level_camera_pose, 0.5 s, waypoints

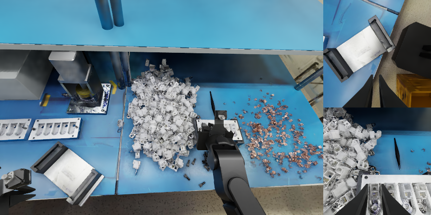R 196 474 211, 3 57 82, 100 -5 0, 20. L -273 420 1, 31 94 14, 41 0 -91, 9. Camera 553, 7 86 51, 100 -8 0
R549618303503557582600495500020 L432605250531594514541500409009

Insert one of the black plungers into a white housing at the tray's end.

R557612299501564577600506494020 L432605250532594514540500408010
